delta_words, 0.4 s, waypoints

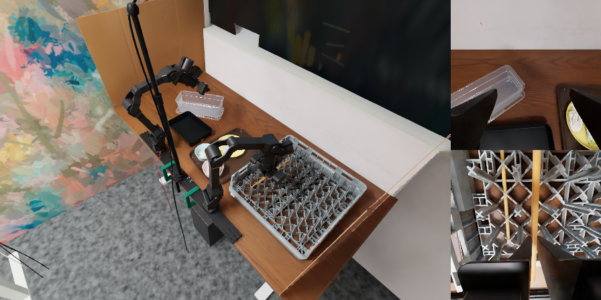R 198 967 690, 4 100 3, 64 0 -77, 4. L -126 781 1185, 61 63 49, 63 -1 -77, 86. Camera 1100, 0 75 67, 100 0 0

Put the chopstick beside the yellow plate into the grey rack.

R right 4 near 4 tipaway 0 close 4 L right 0 tipaway 0
